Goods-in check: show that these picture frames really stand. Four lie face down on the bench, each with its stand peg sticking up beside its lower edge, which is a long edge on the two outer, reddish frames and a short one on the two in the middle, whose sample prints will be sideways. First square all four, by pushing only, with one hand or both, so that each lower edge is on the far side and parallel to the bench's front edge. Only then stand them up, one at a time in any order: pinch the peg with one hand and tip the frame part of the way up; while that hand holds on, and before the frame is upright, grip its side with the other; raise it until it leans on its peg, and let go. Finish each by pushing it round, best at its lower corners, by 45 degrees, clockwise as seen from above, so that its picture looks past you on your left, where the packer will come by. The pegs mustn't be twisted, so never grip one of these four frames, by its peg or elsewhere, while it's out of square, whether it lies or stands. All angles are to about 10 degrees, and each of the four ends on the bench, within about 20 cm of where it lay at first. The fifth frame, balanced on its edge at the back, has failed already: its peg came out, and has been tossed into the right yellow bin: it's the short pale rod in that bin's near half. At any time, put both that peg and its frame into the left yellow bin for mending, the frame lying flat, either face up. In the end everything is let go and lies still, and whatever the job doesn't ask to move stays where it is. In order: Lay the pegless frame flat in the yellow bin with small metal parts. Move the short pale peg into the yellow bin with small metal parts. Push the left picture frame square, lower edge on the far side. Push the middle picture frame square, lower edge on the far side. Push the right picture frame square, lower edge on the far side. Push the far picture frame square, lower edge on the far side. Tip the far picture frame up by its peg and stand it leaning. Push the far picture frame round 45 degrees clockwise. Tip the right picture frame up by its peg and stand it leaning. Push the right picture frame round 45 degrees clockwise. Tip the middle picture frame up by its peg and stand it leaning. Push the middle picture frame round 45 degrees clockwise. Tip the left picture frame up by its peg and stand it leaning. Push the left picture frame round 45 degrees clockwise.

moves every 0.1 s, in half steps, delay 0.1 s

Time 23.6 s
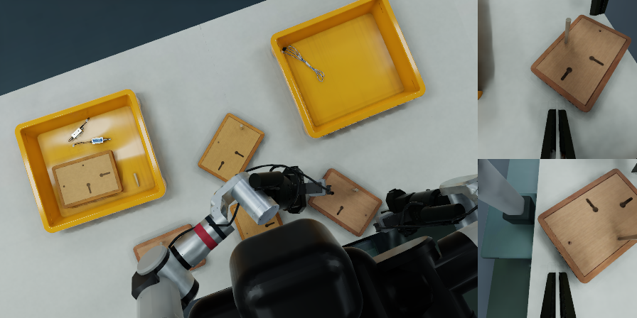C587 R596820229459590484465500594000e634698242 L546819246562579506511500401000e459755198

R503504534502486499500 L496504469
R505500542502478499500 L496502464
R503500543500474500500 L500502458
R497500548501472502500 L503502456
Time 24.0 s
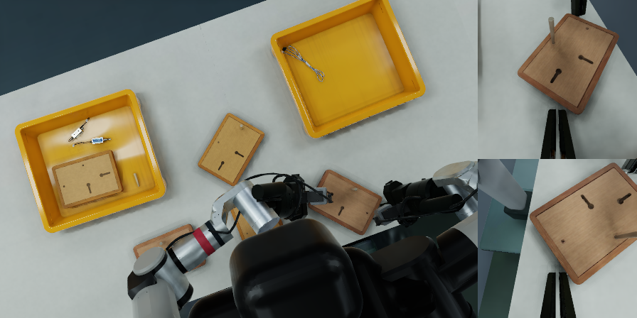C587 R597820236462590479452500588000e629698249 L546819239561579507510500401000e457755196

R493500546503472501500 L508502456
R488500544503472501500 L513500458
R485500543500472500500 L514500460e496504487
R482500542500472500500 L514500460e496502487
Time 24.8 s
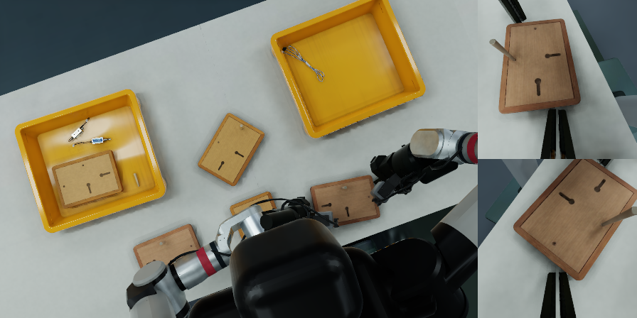C587 R592820251472590467424500565000e622699259 L550820226561579506510500401000e455757189

R517472512 L480466492
R495452513500520504500 L453454523500494500500
R460436519501538511500 L434446547499488503500
R431454527503552516500e528476471 L408466567498478505500
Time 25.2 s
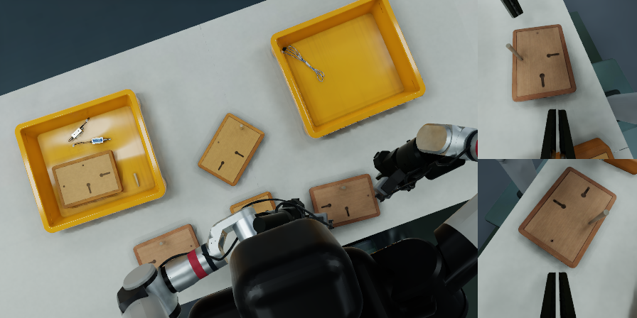C587 R591813254467589470429498571000e624695257 L543812227561579507513499401000e449756188

R415478530502564517500e523502473 L394486569496470506500
R397488530500560518500 L383498570495468509500
R390492533501554515500 L386496568497468508500
R381494533502540513500 L385498569495468509500
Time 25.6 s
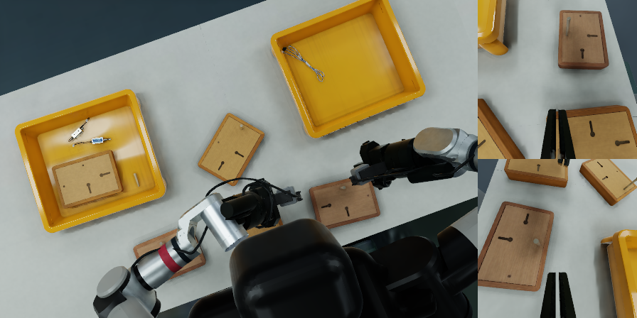C587 R569808262446584494472489595000e626695255 L518809244553583519536499407000e437751188

R381496533500528509500 L385498569495468507500
R376496538502520508500 L384498572497468508500
R377498535501514506500 L384498572497468508500
R379498534500512504500 L384496572495468509500
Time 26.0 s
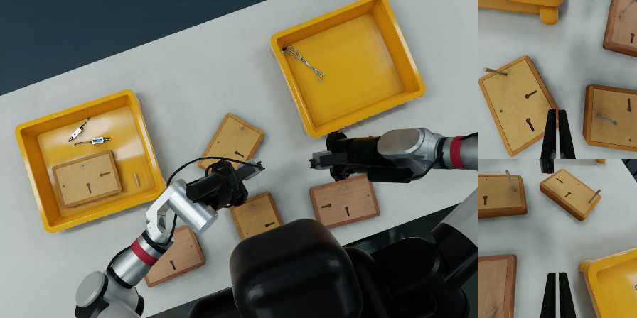C587 R547807269442581503489488599000e619700260 L497808256544586526554498416000e430746188

R378498537502510504500 L382496573495466509500
R384504532502510504500 L387500570497468508500e492488515
R389510527502510504500 L390504567497468508500e498492519
R431526504501506502500e458550505 L441520535497480504500
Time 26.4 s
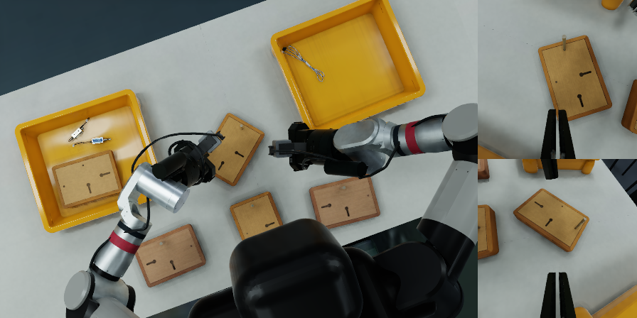C587 R523808276440580509498487599000e604707270 L473808271532589533573500431000e427743191

R468536484e487552486 L490536507498490501500
R495528485 L508528494
R496506497 L504512494
R499498503
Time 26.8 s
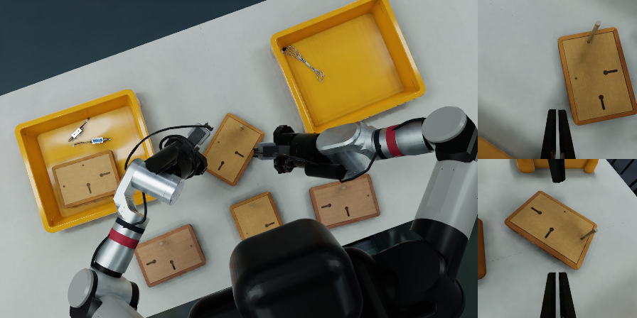C587 R516813274440579510499487599000e599715270 L469813274528590534577500437000e428744192

hold
hold
R497520504501502502500 L504524498
R495540503 L505546496
R491536500 L510542488
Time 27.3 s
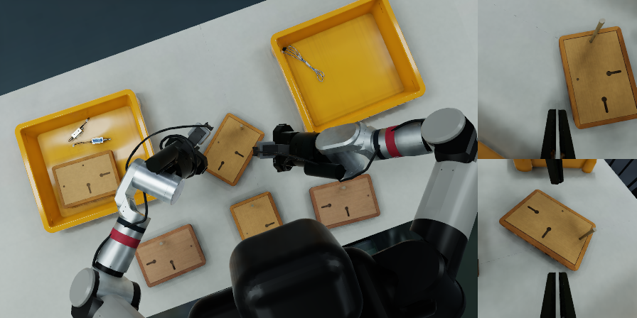C587 R516815275440579511500486599000e599716269 L469816274528589535578500437000e429745192

R485522505 L514524489
R486508518 L512510483
R490502525 L507504472
R490500529 L505502469
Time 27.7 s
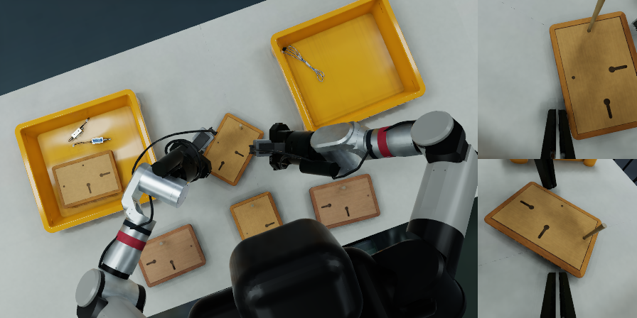C587 R513819277439579511500486599000e595720269 L471820271528590535578500437000e431746190

R484500528 L508502470
R480500527 L512502470
R479500526 L515500471
R480500523 L516500472
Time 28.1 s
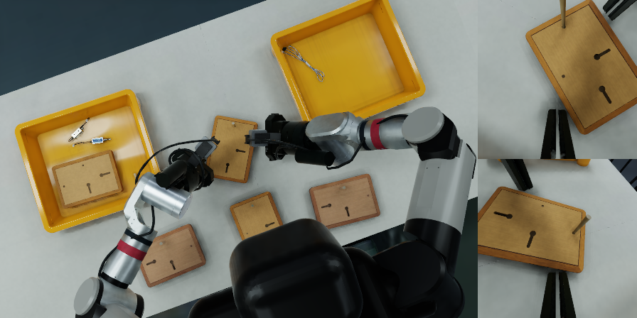C587 R510819283440579511500486599000e591719271 L473820265528590535578500437000e430747185

R480500523 L516500474
R481500520 L519502475
R481498520 L522502476
R483500515 L522500481
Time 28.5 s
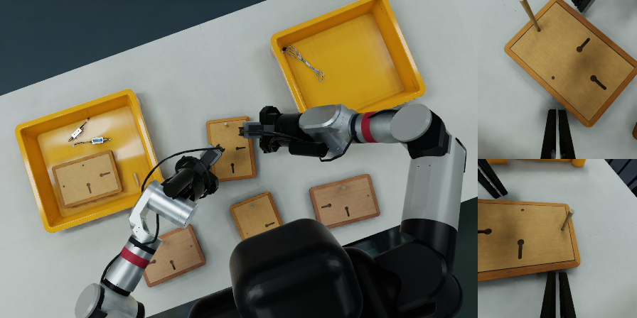C587 R507819288440579511500486599000e586718272 L476820261528590535578500437000e430748182

R486500511 L520500486
R497496504 L501484488
R508490503 L483470488
R515480504 L481452489493484486500
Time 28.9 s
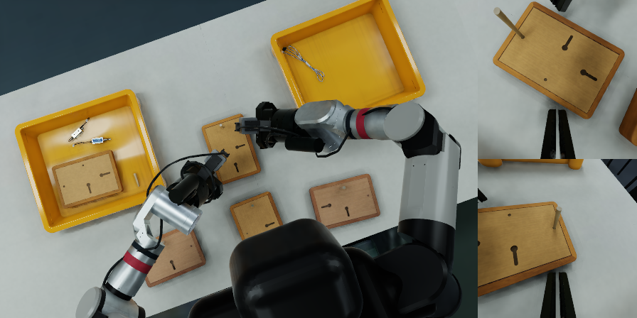C587 R505819291439579511500486599000e583717273 L478818258528590534577500437000e430748179

R515470504 L494442487486466471500
R504460500499506503500 L501452488483456461500
R496456497499512503500 L502468486482450458500
R482462491499522507500 L503476483481448456500e519514447
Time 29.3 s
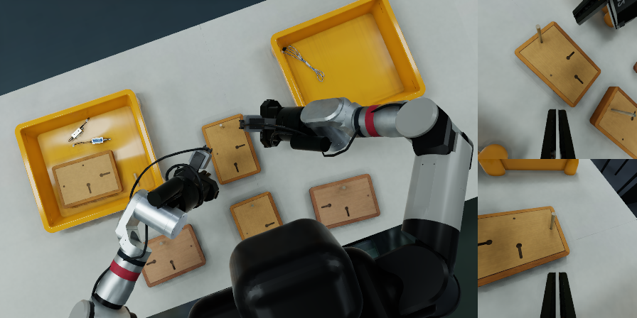C587 R507812291439579513503487599000e587713274 L477808255539585534588475460000e427747174

R474468488500532509500e536534478 L507478483482448453500e526516443
R474478479497534508532 L507480483482448453540
R473482482497534508532 L506480486483448455540
R469484482498532510522 L506480486482448453540
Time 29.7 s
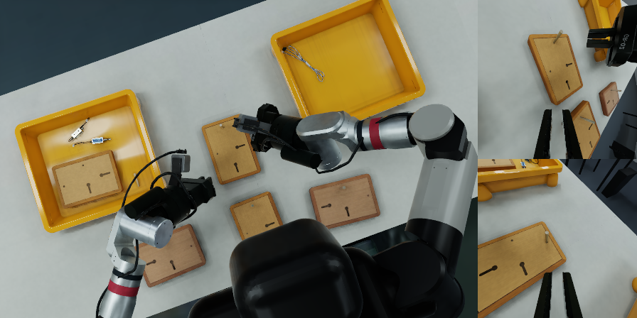C587 R502806289440575527526487596019e592718271 L478804252552575541582442501021e432749163

R471484481498532510500 L506480484482448453524
R471486481500532509500 L506482484482448453511
R469486482500532509500 L506480486482448453500
R469488482497532508500 L506480486480448454500
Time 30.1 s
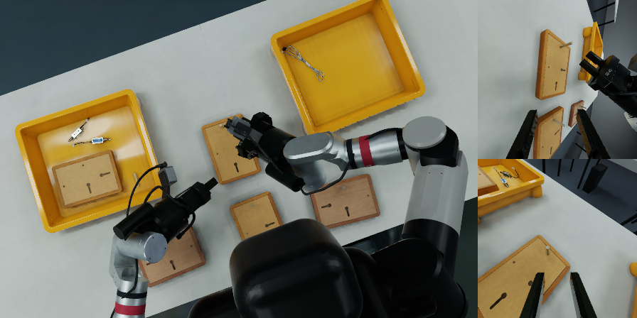C587 R497803287444571542550489586031e590728265 L479799249558562554550421537054e440750151

R468488484497532508500 L506480486482448453500
R467502492499526507500e465552464 L506480484482448453500
R470514497499522507500e464548462 L504482485480448454500
R484522503499514503500 L504484489484456463500e566494461
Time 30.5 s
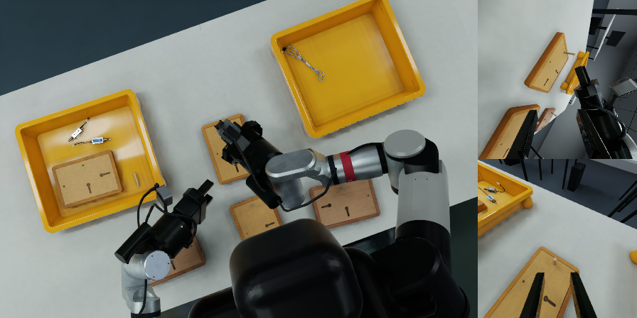C587 R490802285450569552567493574031e584737260 L480795246554551567502420560054e452751140

R487522506 L502486490489466472500
R494512505 L502492495495482485500
R497502499
hold
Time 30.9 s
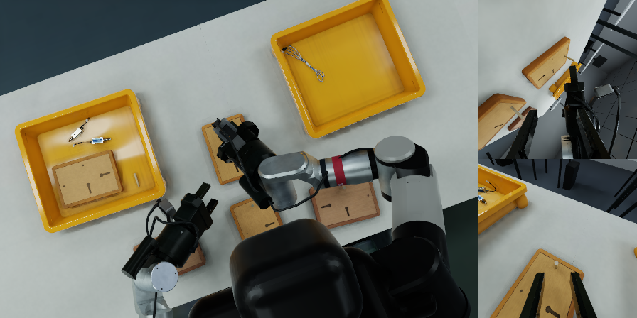C587 R488805286452569554570493571031e580740257 L481793245548547574476426563054e462749135

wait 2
R491518509498502501500
R483538519498504501500
R480538523500504500492
R481532520500502500492
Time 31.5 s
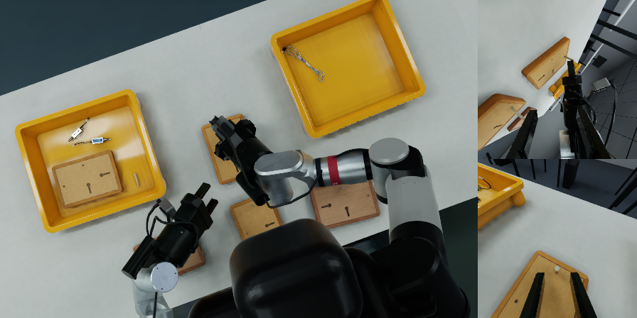C587 R486811289453569555572494570028e577742256 L481793245548547574476426563054e462749135

R488516512500500500472
R496506506500500500476
R496500502501500502490
R498500501500500500495
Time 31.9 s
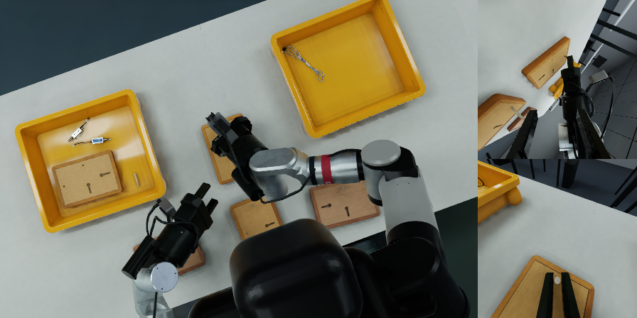C587 R484813290453569555572494569006e574742256 L481793245548547574476426563054e462749135

R499494503487500495495
R498486505474498493495
R498486505463498489495
R495488504458498487495
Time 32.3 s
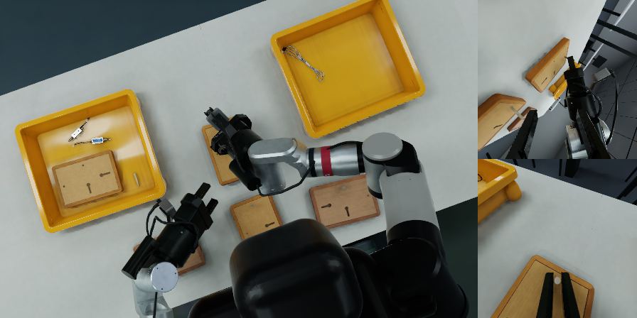C587 R484813290456578544571500571006e573738260 L481793245548547574476426563054e462749135

R498492501458500487495
R503496496459500484495
R506500484457498485495
R507502477457498485495e464492500
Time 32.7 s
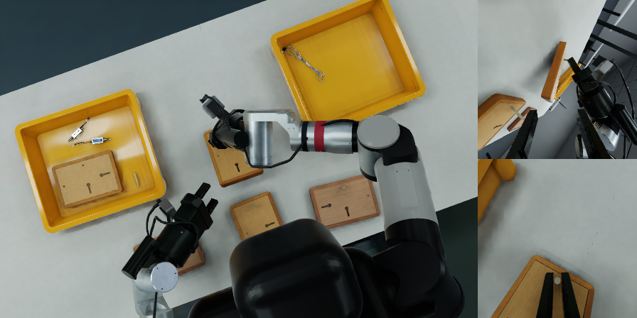C587 R485812288465593515570515569006e567729267 L481793245548547574476426563054e462749135

R509506478464500486495e467504492
R505506478473502491495
R503504488487502495495
R500502496
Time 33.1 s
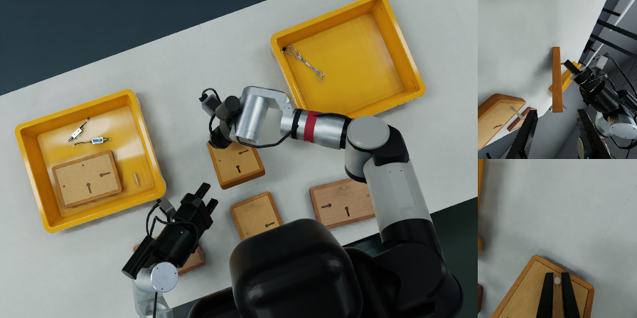C587 R487813283473596493572525565006e561728267 L481793245548547574476426563054e462750135

hold
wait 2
L513514527
L527530556497502499500
L535530559496502497493e486528558
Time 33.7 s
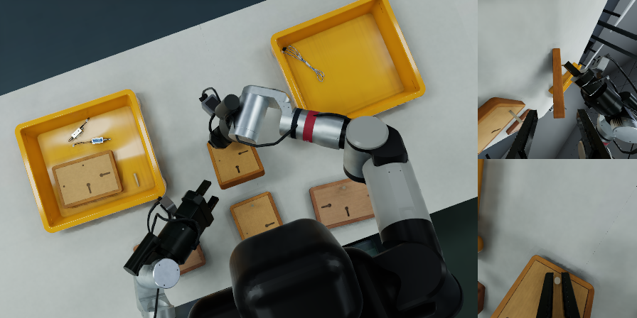C587 R487814283474596492572525565006e560728267 L483797250548548574476426563054e462752139

L532526549499502498493e481520547
L519520526501502502460
L508508512500500500460
L504502503500500500466e482500504
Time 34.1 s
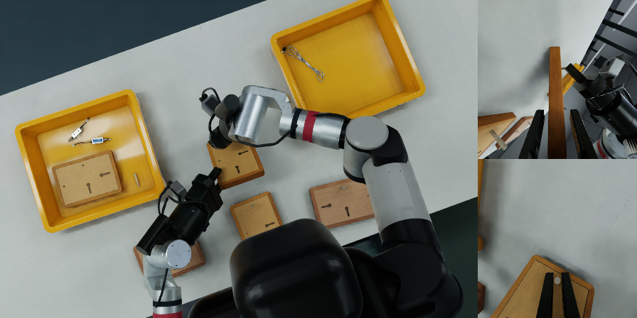C587 R487814283474596492572525565006e560728267 L487800256548548574476427564028e461755146

L504500503500502500480e481498502
L503500501500502500480
L501500502500500500480
hold
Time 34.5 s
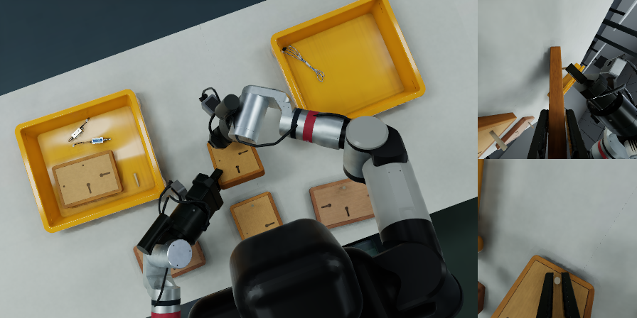C587 R487814283474596492572525565006e560728267 L487800257548548573476427564021e459755146

hold
R500500500500500500520
R500500500500500500520
R503478507500500500514
R506456517 Le475496503
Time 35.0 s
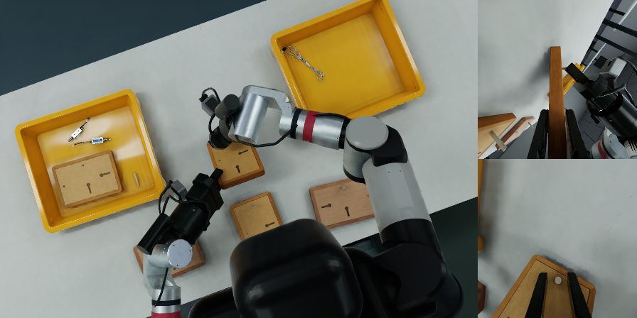C587 R487813283474596491572525564024e561728267 L487800257548548573476427564021e459755147

R536450534 L499478507484500494490e471502518
R566458539 L497458508468502489490
R594478543 L492456520457500485490
R601488540 L489460532451500481490
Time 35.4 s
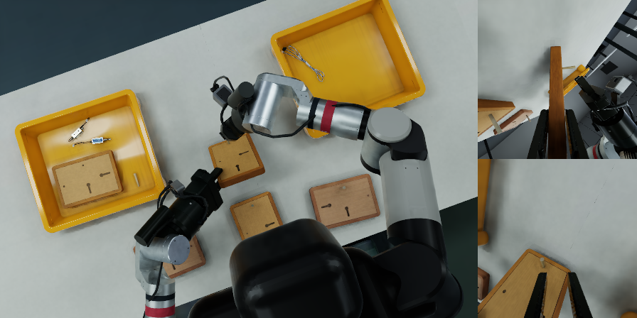C587 R497805288474596491572525565024e571724271 L487797257552558563471442576021e455756153

R608492539 L488468539448500481490
R605492538e583492489 L485478538448500481490
R587492533e565496487 L483488539447500481490
R570494526 L482496540446500480490
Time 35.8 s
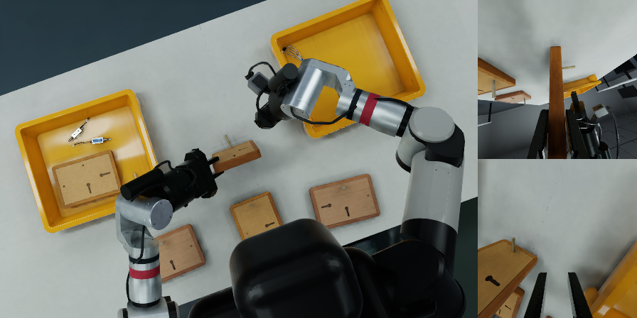C587 R518803296474596491572525565024e588721270 L485792263562569536466482592021e448757176

R536496516 L482498542446498480490
R511498508 L482500540444498481490
R497496504 L485504534455498484490
R497496504 L486508527465498488490e483448579
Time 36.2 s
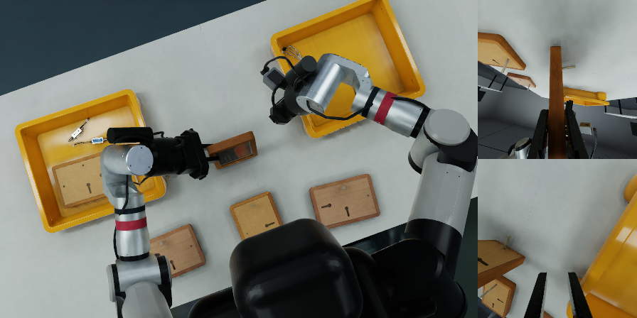C587 R525803298474596491572525564024e593720269 L483792270573568508467525591021e444750200

R497498504 L492506515482498495540e482466540
R498498505 L488502508496498502540
R499498503 L470484501499498503535
L448466503499498503515
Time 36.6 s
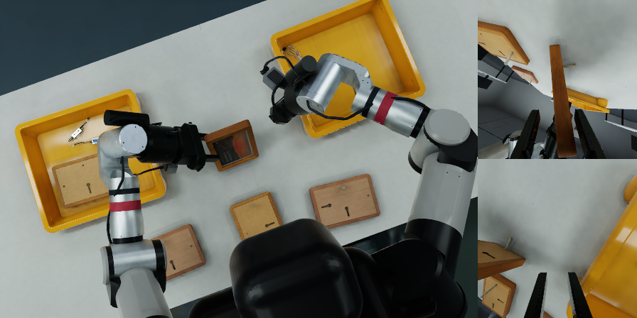C587 R525803298474596491572525564024e593720269 L482792272576565500469537587054e441744209

L432458497508504512500
L428460488515512522500
L446494471527526538460e441486462
L466526457536538551460e443494443
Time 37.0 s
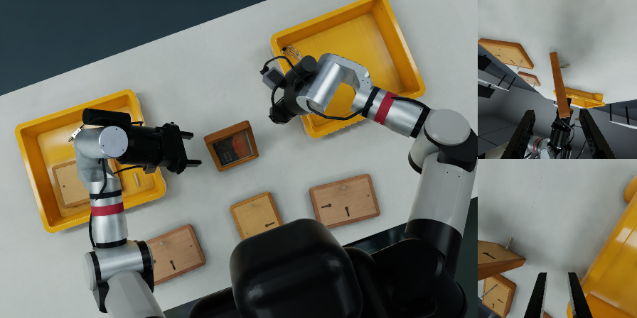C587 R525803298474596491572525564025e593720269 L469785270565576501474521594048e433741204

L480542445538544555460
L484540452540542554471
L499542456540542554484
L509544460540544554500
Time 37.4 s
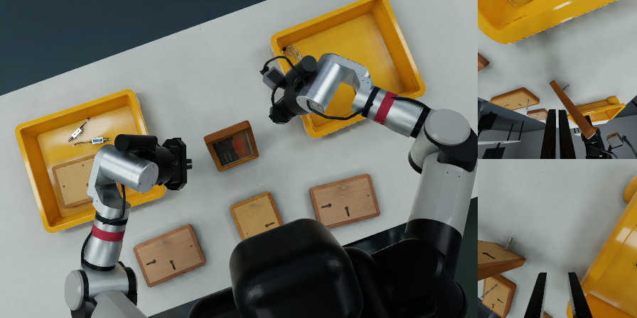C587 R525803298474596492572525564025e593720269 L467792261536593509501490600000e427742195

L525548464540544554500
L534552466539544552500
L551556468538544551500
L563560474538544551500
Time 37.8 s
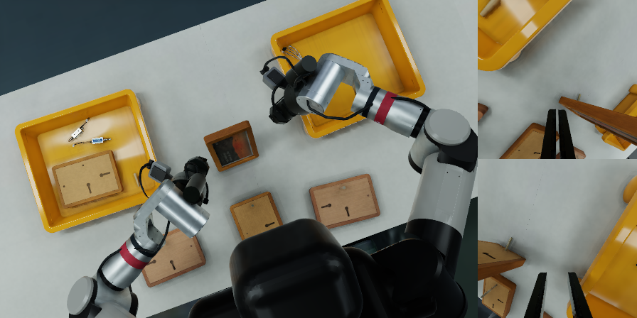C587 R525803298474596492572525564025e593720269 L471802256502595532541470586000e429746187

L572564479536546551500
L573568480537546553500
L555560498523530533500
L534552515509514514500
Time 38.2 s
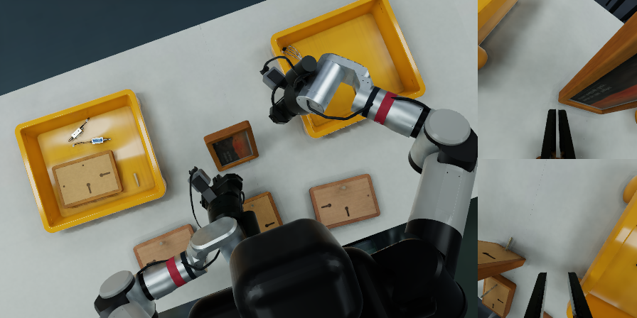C587 R525803298474596492572525564025e593720269 L485814253484579559575471559000e440753185

L508524521504504505500
L503510501
L499504498
hold
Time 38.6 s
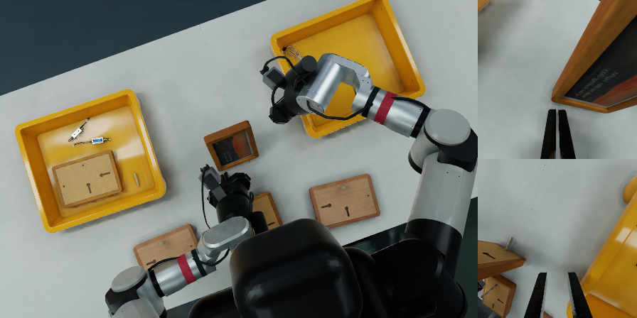C587 R525803298474596492572525564025e593720269 L488818256483577561578473556000e444755186

hold
L497502499
L496502497
hold
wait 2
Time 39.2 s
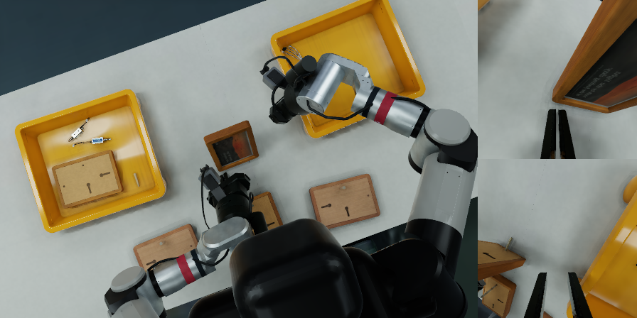C587 R525803298474596492572525564025e593720269 L488818255483577561578473556000e444754187

L502504508503498501500
L505506515
L488504517500504500500
L465500515500508500500
L458498523501510502500
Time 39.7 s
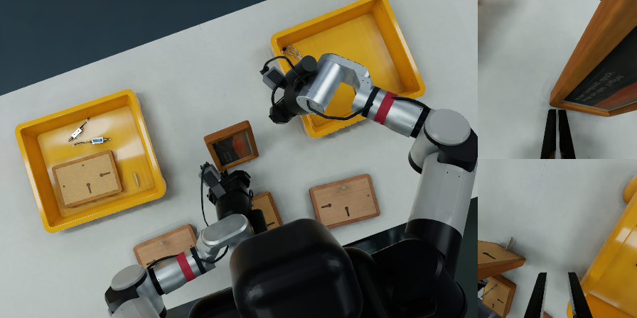C587 R525803298474596492572525564025e593720269 L487819258484577562579472554000e443754188

L471498532500514500500
L478498537500514500500
L477498540501514502500
L477498540501514502500
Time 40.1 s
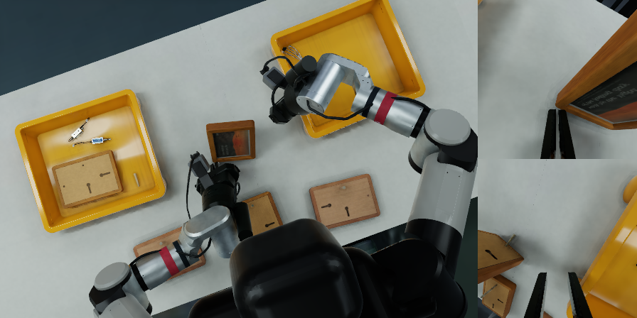C587 R525803298474596492572525564025e593720269 L481819264491577563584472546000e436750190

L474498544501514502500
L480498545501514502500
L486498545501514502500e493488517
L493498537502510499500e497494512
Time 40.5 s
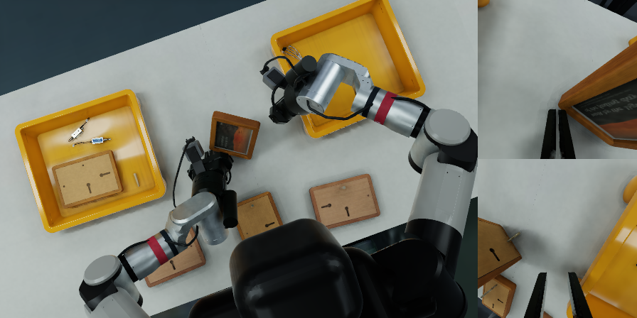C587 R525803298474596492572525564025e594720269 L478819273498577564590473534000e432746195

L495500527502506499500
R515498480506508499507 L490490498
R531496458513516498507 L482480471
R550502434516520497500 L493450452504508505500
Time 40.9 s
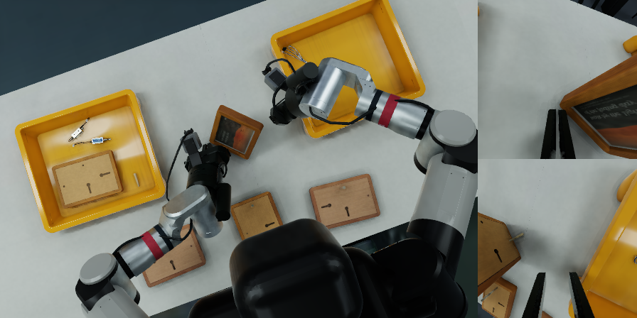C587 R526802296473596497576523561029e597719268 L476818275501576565591472532000e430744195

R556500424519524498500 L504424449509516509500
R557500417519522498500 L544434448522536518540
R556498418519522498500 L572454447534552528540
R556500419518524496500 L587472440535556530540e507518454
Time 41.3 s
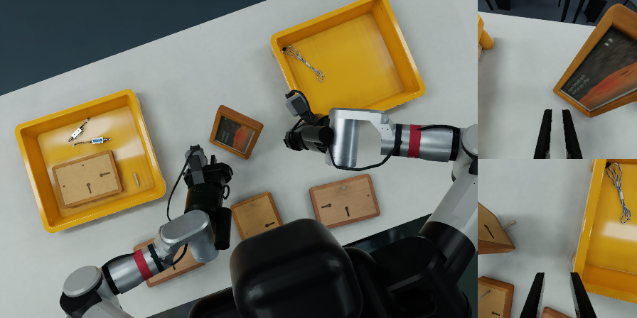C587 R537801282476596517586513549031e612717260 L481804266506567574598480510021e424741189

R556500419518526496500e546530435 L584472444536556529524e506516457
R557498417519526498500e542538426 L585480441535556527511
R556498418519526498500 L586484443535556527500
R556500418518526496500 L582496445535556530500
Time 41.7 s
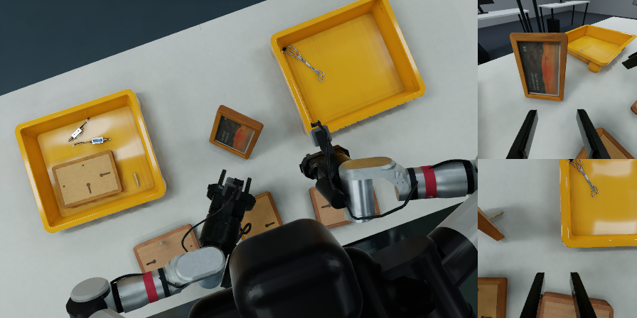C587 R549799267483591537595505532031e622722247 L499798254527548584594506466054e425744182

R555500416517526498500 L585502446537556531500
R554500414517526498500 L584508448537556531500
R557500415516526497500 L586514447537556531500
R551510426514524497500 L585518450539558530500
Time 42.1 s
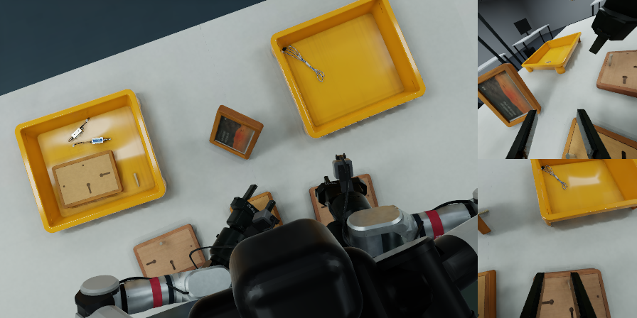C587 R560798252493584553599500513031e626729231 L517798243553534578567539437054e427746184

R548522439513522496500e507516410 L584522448537558531500
R530532470507514497500e501512442 L569518458532546525500e523512511
R513538496 L557512466525536519500e521512501
R502520508 L528508484512518512500
